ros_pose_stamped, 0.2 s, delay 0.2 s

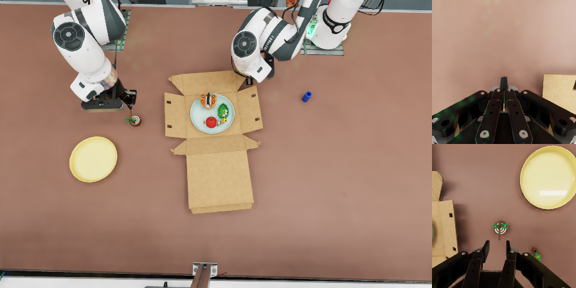R 432 -316 131, 0 0 -100, 6 -100 0, 36. L 226 160 52, -36 18 -92, 93 7 -36, 1. Camera 838 29 927, -32 -1 -95, -2 100 0
right_pose: {position: {x: 0.4316, y: -0.3157, z: 0.1309}, orientation: {x: 1.000, y: 0.028, z: 0.002, w: 0.001}}
right_gripper: {position: 0.0362}
left_pose: {position: {x: 0.2262, y: 0.1601, z: 0.0519}, orientation: {x: -0.680, y: -0.704, z: 0.064, w: 0.196}}
left_gripper: {position: 0.0005}

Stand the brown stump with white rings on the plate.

right_pose: {position: {x: 0.4316, y: -0.3157, z: 0.1312}, orientation: {x: 1.000, y: 0.028, z: 0.002, w: 0.001}}
right_gripper: {position: 0.0355}
left_pose: {position: {x: 0.2288, y: 0.1739, z: 0.0610}, orientation: {x: -0.681, y: -0.703, z: 0.063, w: 0.195}}
left_gripper: {position: 0.0009}
